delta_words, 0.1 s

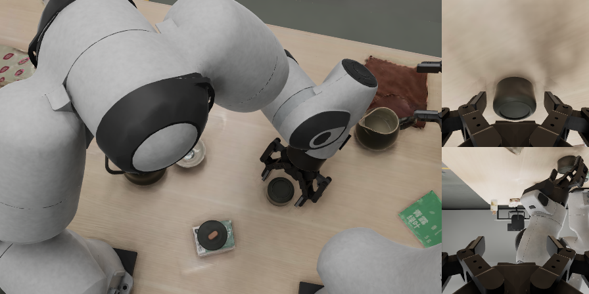R 351 818 401, -94 28 18, -18 0 -98, 85. L 128 1026 278, -29 89 -35, 76 0 -65, 77. Camera 1050, 0 94 34, 100 0 0

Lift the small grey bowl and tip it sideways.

R right 0 open 1 L left 1 away 1 tipaway 0 open 8
